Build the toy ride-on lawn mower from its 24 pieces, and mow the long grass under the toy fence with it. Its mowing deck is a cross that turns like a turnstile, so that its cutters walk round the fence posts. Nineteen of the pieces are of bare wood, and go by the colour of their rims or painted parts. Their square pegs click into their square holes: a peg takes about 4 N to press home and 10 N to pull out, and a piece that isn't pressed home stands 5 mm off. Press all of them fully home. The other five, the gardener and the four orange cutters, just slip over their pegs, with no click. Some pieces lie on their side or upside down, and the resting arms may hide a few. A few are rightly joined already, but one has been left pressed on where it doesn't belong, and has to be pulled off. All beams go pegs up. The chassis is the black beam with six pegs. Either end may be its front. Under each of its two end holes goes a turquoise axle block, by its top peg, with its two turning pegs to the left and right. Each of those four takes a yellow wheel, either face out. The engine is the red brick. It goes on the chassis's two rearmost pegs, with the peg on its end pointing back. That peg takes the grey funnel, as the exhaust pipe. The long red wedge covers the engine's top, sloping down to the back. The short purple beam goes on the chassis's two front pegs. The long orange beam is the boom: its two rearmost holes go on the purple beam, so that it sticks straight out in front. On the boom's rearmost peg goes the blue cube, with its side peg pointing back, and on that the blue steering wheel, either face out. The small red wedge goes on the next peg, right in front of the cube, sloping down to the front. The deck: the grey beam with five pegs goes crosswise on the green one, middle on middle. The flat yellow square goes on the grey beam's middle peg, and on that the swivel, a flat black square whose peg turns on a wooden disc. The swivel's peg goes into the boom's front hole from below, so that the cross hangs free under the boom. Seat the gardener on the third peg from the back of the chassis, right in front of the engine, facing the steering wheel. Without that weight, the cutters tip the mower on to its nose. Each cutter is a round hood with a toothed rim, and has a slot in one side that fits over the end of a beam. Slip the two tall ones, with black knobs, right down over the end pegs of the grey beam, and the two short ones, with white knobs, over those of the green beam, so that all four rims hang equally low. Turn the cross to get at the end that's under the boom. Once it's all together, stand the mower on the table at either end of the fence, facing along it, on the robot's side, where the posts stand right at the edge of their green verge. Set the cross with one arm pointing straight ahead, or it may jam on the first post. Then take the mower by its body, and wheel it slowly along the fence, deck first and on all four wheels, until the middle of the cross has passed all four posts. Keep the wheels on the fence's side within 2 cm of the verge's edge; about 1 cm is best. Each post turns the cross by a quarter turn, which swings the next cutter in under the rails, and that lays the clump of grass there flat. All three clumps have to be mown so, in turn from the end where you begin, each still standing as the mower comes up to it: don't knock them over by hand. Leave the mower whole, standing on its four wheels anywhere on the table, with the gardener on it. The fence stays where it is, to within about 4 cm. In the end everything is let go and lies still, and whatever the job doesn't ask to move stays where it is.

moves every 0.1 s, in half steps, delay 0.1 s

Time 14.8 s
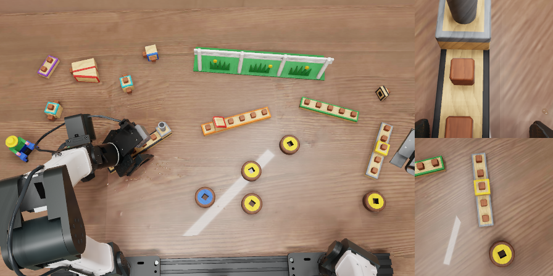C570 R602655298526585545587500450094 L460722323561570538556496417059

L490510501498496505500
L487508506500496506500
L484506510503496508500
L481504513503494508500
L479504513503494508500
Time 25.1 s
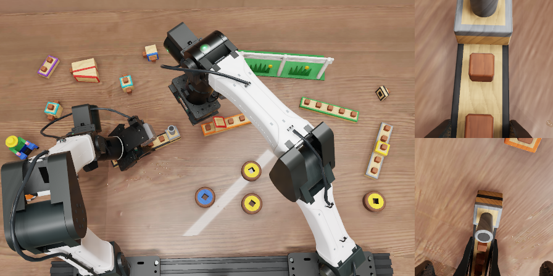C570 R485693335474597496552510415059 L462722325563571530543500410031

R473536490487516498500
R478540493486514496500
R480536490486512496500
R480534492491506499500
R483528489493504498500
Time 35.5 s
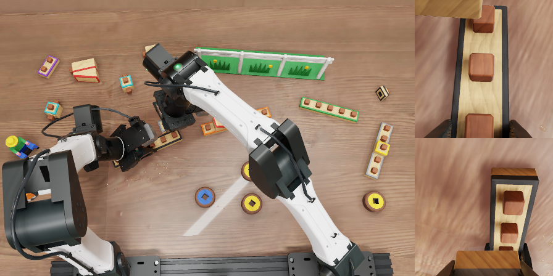C570 R473707333469595492543506410031 L463723324565570529542498409031

R483474512520498514490 L457596441464488538490
R490480508518498515490 L457594441464488538490
R497496499503498514490 L457594441464488538490
R499510496487498513490 L457596441464488538490
R496518493480496503490 L457596441464488538490
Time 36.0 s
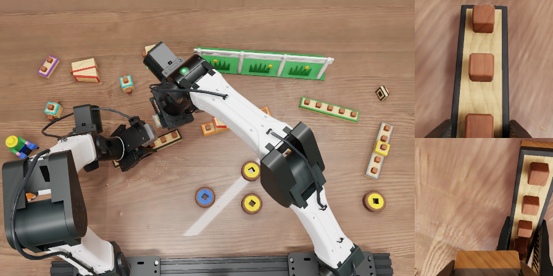C570 R470701334459591499542518411031 L463723324565570529542498409031

R494518496477496493490 L457596441464488538490
R487522506494496487490 L457596441464488538490
R485540511507496485490 L457596441464488538490
R496544512508498491490 L457596441464488536490
R495542510503498501490 L457596441464488538490
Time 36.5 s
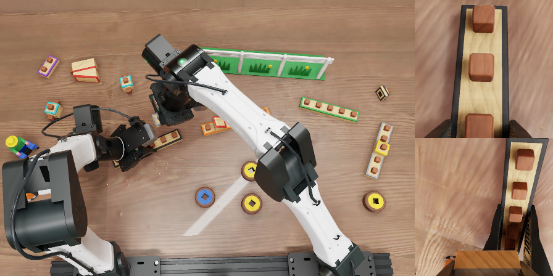C570 R471698334463593496542513410031 L463723324565570529542498409031

R498542505 L457594441464488538490
R500524500 L457594441464488538490
R495506504 L457596441464488538490
R495504504 L457596441464488536490
R495504504 L457596441464488536490
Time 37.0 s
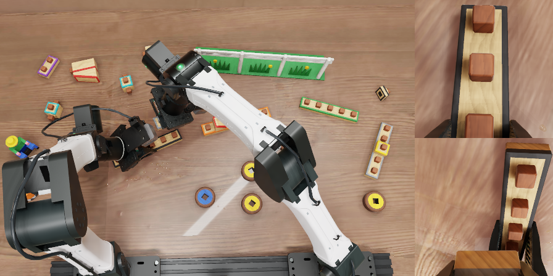C570 R471703334464593495542511410031 L463723324565570529542498409031

R495504504 L457596441464488538490
R497504503 L457594441464488538490
R499506503 L457594441464488538490
R499504503 L457596441464488538490
R501506502 L457596441464488538490
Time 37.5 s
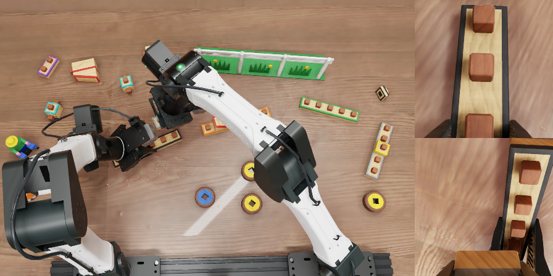C570 R470703334462592495543512410031 L463723324565570529542498409031

R501506502 L457596441464488538490
R503506501 L457596441464488538490
R503506501 L457596441464488536490
R502506499 L457596441464488536490
R502506499 L457596441464488538490
R502506499 L457594441464488538490
R500504500 L457594441464488538490
L457596441464488538490
L457596441464488538490
L457596441464488538490
L457596441464488538490
L457596441464488536490
L457596441464488538490
L457594441464488538490
L457594441464488538490
R510492499506496498490 L462578452470490531490
R518482498510492499490 L469560464477492525490
R529470499514488497490 L475544475485492518490
R530446502521486499490 L481526487492494513490
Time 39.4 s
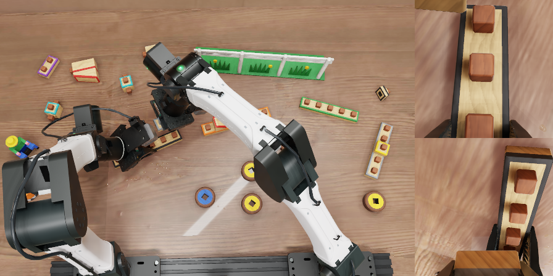C570 R472705333464593493546511412031 L463723324565570529542498409031

R550430504528484501490 L487516492494496508490
R570430500534482499490 L490506497499498504490
R580438498533482497490 L495496504503498501490
R585446496534480495490 L494498502501498504528
R587454494533480491490 L494500502501498504528
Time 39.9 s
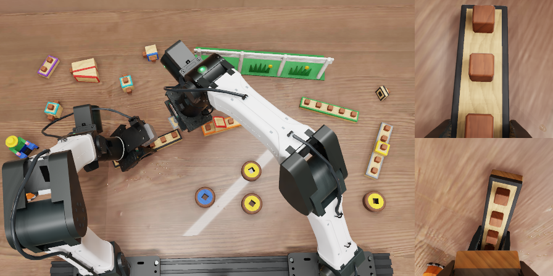C570 R484696332464593504554524420031 L463723324565571529542498409035

R588458491530480490490 L494498502501498504522
R586458492532480489490 L496498501
R587456489532480489490 L496496501
R585458488532482489490 L497496503
R581460489530482488490 L485482507507498502500
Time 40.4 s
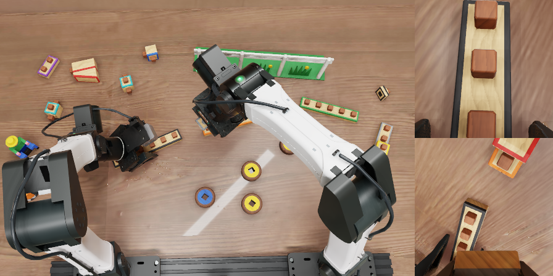C570 R501690329468594515565533431031 L463723324564571529542498409058

R576464489527484487490 L477466512510498503500
R552476493521488488490 L466454505510498503500
R530484496515492493490 L460450501510500503500
R515492499509496495490 L463446491504498505500
R511494501508498497490 L470440485498494507500
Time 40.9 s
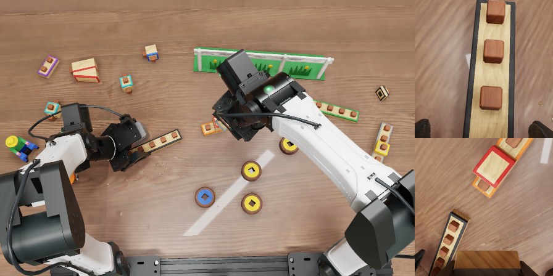C570 R510686328471593521571536439031 L457716322562572530546497411058

R509492501508500497490 L470446510496484514532
R509492501506500498490 L465456539496472518532
R507490502 L458474557489460518515
R504492501 L456486557487454517500
R504496499 L455494560488450515500
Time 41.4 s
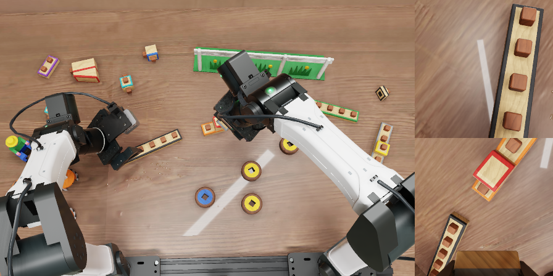C570 R511685328472593523571537440031 L450708328549579536561499421089

L454498562490448514500
L453504560491446510500
L453510560492446507500
L454512556493446504500
L454512556495446504500
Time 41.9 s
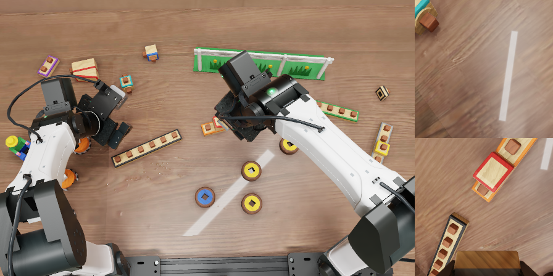C570 R511685328472593524571537440031 L440707340529582549583504444089

L454510556497444503500
L453510554501444502500
L450508553502444499500
L450508551504446499500
L450508551506446498500
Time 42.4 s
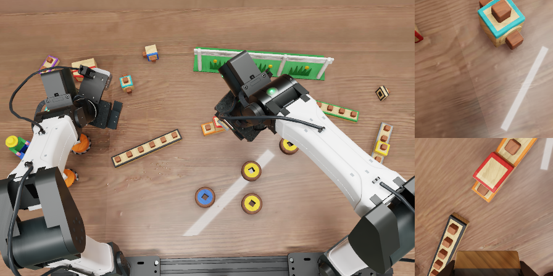C570 R511685328472593524571537440031 L431706351510580559597506476089

L449510549507446496500
L451510548509446495500
L452510546511448494500
L467510532507462496500
L469510527507466496500
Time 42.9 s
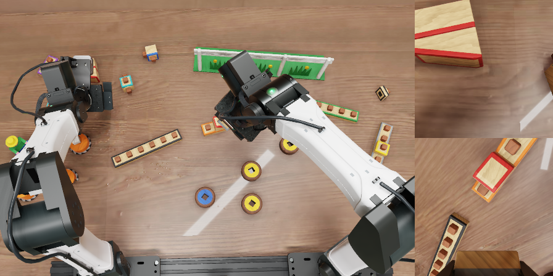C570 R511685328472593524571537440031 L422707359493575566600503507089

L469508527508470497500
L469508527508472497500
L472510522506476498500
L477514520504482499500
L484516520500488500500
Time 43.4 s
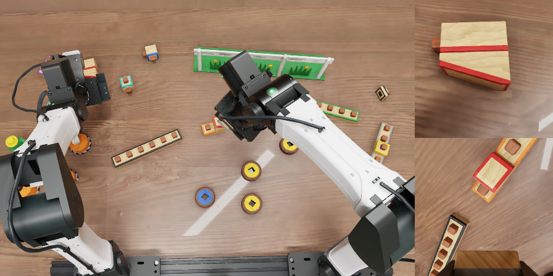C570 R511685328472593524571537440031 L418707363485571569598500521089

L486518520500490500500
L486518520501492502500
L487518519501494502500
L489516517
L491512511
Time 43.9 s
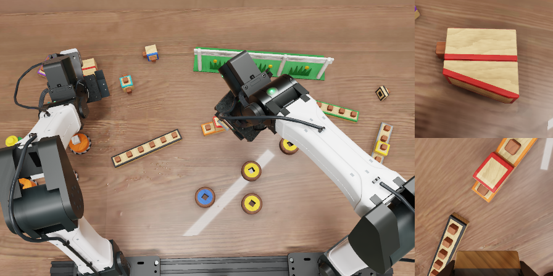C570 R511685328472593524571537440031 L417709366484571569597499524089

L492508509
L492508509
L492508509
L492508509
L494508506
L497504503
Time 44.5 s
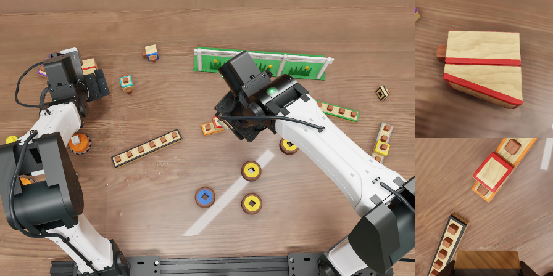C570 R511685328472593524571537440031 L416710367482571568597499525089

hold
hold
hold
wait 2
L499512528
L495520554
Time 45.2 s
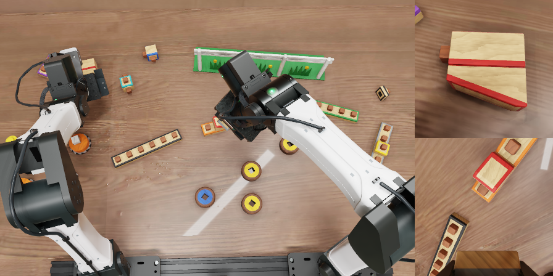C570 R511685328472593524571537440031 L415710368481570568597500526089

L498522551500502500500
L500534532
L498536520
L497542516
L498532507
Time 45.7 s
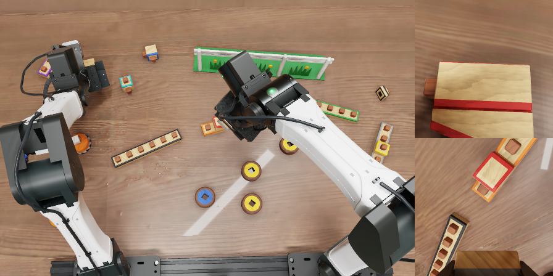C570 R511685328472593524571537440031 L413717376481570569597500526089

L499522509
L498514513
L496514514
L497518510
L499516509
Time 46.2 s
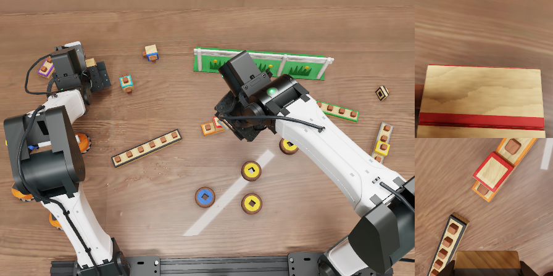C570 R511685328472593524571537440031 L413721379481570569597500526089

L499514509
L498508507
L501506502
L501502496
L503502490
